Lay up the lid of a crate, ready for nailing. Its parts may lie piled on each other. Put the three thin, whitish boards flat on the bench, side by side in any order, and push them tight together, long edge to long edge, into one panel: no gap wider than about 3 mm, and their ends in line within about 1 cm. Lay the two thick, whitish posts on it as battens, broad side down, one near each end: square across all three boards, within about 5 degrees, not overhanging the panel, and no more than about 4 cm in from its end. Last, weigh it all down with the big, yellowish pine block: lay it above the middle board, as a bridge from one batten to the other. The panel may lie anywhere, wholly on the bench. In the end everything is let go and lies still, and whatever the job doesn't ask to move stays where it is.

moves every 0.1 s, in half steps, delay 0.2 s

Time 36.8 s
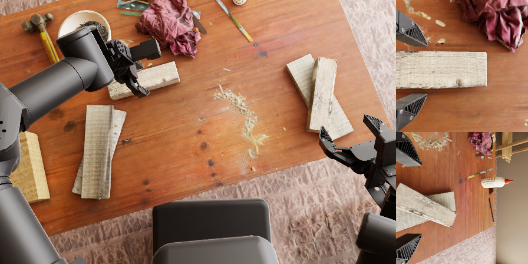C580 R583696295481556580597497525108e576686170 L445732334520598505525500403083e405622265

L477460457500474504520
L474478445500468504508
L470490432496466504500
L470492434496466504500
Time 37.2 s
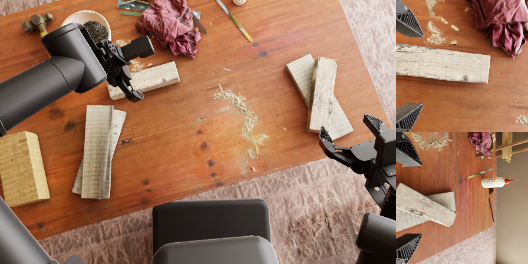C580 R583696295481556580597497525108e576686170 L441723327517598508540501408108e398616261

L469492436498466504500
L469494436498464504500
L470496432496464504500
L470496432494466503500
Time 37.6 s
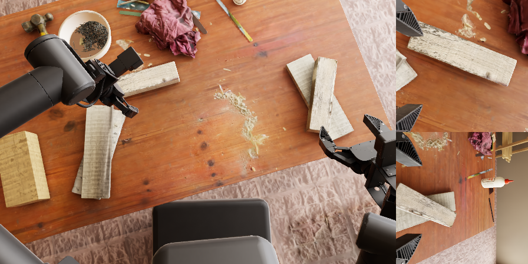C580 R583696295481556580597497525108e576686170 L434722314511599510562501422109e390616254

L468498434494466503500
L468498434494464503500
L466498432494464503500
L466498434494464501500
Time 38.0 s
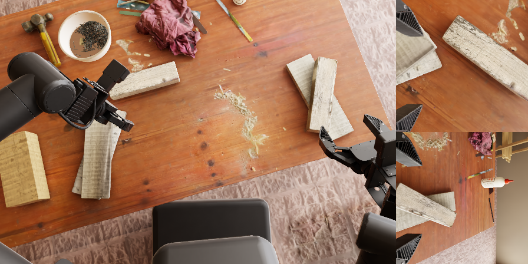C580 R583696295481556580597497525108e576686170 L427721301506599509581500441109e382618246

L466498434494464501500
L466498434494464501500
L471498440496470502500
L476498451496474502500
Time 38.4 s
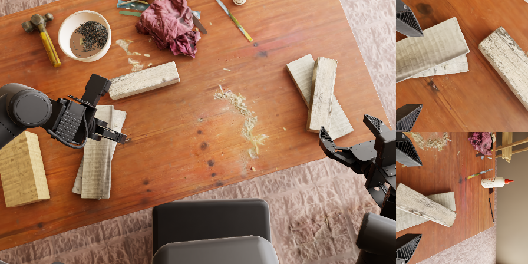C580 R583696295481556580597497525108e576686170 L420720288502600505593500464109e375619235

L481498453496476500500
L481498457496478500500
L489500471496486500500
L492500479498488500500
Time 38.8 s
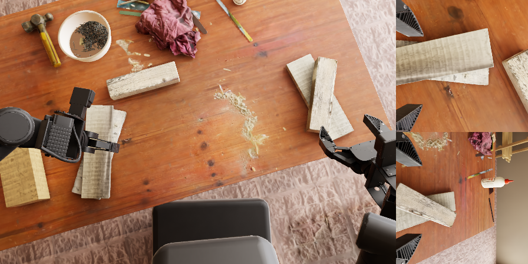C580 R583696295481556580597497525108e576686170 L416720279500600503598500481109e370620225

L491498477498488500500
L491498475498490500500
L494498481498492500500
L496500485498492500500
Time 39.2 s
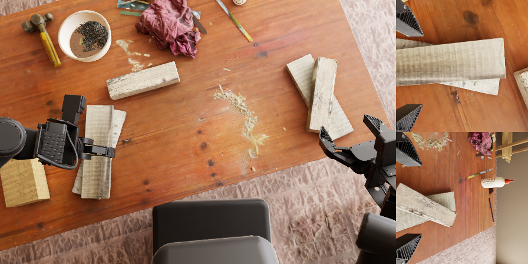C580 R583696295481556580597497525108e576686170 L413720274500600501600500491109e368622219

L495500487498494500500
L497500488498494498500
L497500488
L497500488500494500500
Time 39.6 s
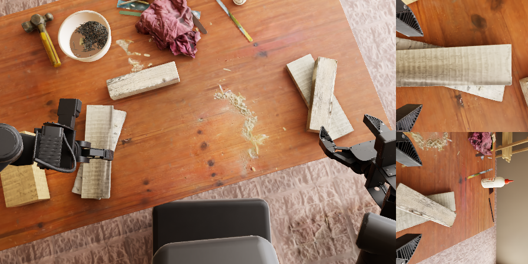C580 R583696295481556580597497525108e576686170 L411720271500600500600500497109e367622215

L497498490
L501498492
hold
hold
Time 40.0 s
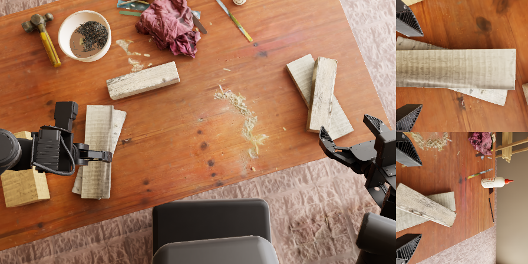C580 R583696295481556580597497525108e576686170 L410720269500600500600500500109e367623213

hold
Re502500500
R500504502500498500500e508496499
R500508502498496498500e518492498
R502512500496496496500e527488495
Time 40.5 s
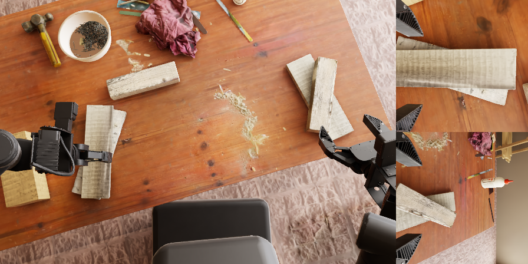C580 R582696295480556580597497526108e576686170 L411719269500600500600500500109e367623212

R500514502496494496500e535484496
R498518502494492497500e543480495
R500522502494490497500e551474496
R502522502495490495500e555468494
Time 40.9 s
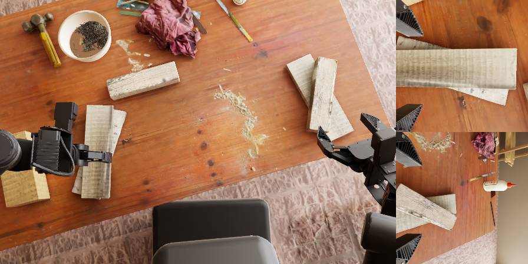C580 R581698296478558579595496530108e581683169 L411719269500600500600500500109e367623212

R502526500493492495500e559464497
R502526500490492497500e564458502
R502526498490490499500e566452504
R506524499490492499500e568446506
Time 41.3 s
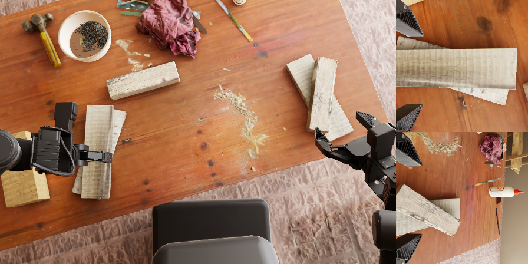C580 R580702296474561574593496536108e592677169 L411719269500600500600500500109e367623212

R508524497488494499500e567442510
R508522499488496501500e567436516
R510520501488498501500e566432522
R514520500486500500500e561428527
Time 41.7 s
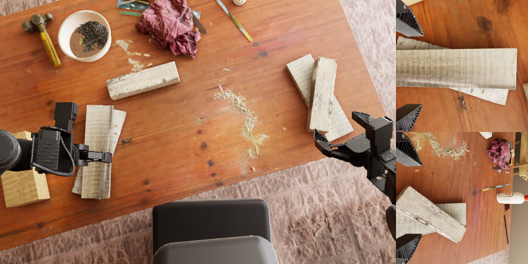C580 R580707296469566568591499542108e606666171 L411719269500600500600500500109e367623212

R514516502486502500500e558426535
R515514506486506502500e553424543
R517514508484508502500e548424550
R521512511482510500500e542426557
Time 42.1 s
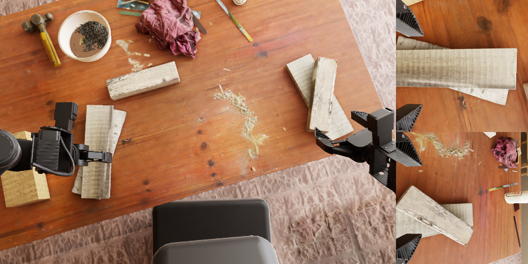C580 R581710297468571563591506540108e618652178 L411719269500600500600500500109e367623212

R518510514482512500500e535426563
R518508518482514498500e528428568
R518508520482516498500e522432571
R516508522482518498500e513434574
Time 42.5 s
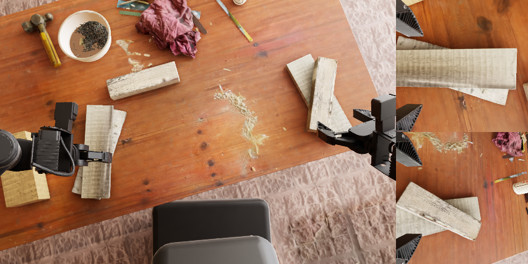C580 R584712299471578556594512531108e626638189 L411719269500600500600500500109e367623212

R514510522480518496500e507440577
R510512521481518494500e499446578
R508510521481520494500e493452578
R504512517481518494500e489458575
